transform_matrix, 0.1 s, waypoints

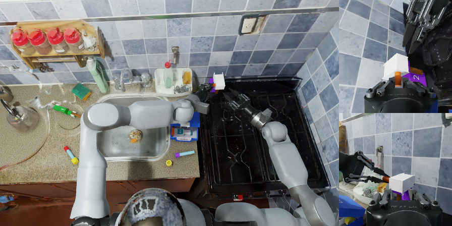R 602 -333 156, 81 58 -10, 58 -81 0, 41. L 642 -261 160, 69 -59 -42, -52 0 -85, 16. Camera 21 -42 1143, 43 1 -90, -3 -100 -2
right matrix: 0.080 0.580 0.811 0.602 0.053 -0.815 0.578 -0.333 0.995 -0.004 -0.096 0.156; gripper: 0.041
left matrix: -0.501 -0.522 0.691 0.642 -0.810 0.001 -0.586 -0.261 0.305 -0.853 -0.423 0.160; gripper: 0.016

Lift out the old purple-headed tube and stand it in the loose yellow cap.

right matrix: 0.081 0.579 0.811 0.602 0.051 -0.815 0.577 -0.333 0.995 -0.005 -0.096 0.156; gripper: 0.042
left matrix: -0.498 -0.526 0.689 0.670 -0.809 -0.005 -0.588 -0.260 0.313 -0.850 -0.423 0.194; gripper: 0.000
